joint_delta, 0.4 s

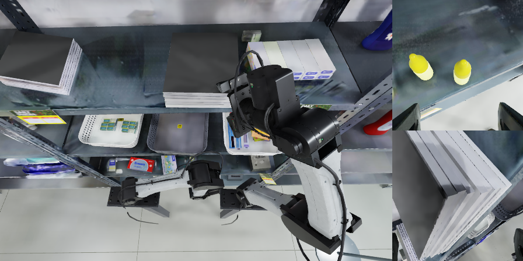R joints 35 62 108 -82 2 91, 184 -109 809, 68 43 -60, -50 -33 -80, 98. L joints -79 169 59 49 -38 -47, 168 -102 126, 68 -28 -68, -37 -93 1, 65. Camera -125 -44 1241, 46 3 -89, 3 -100 -2

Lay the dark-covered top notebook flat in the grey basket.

R504489490512506507500 L522540559481517529499
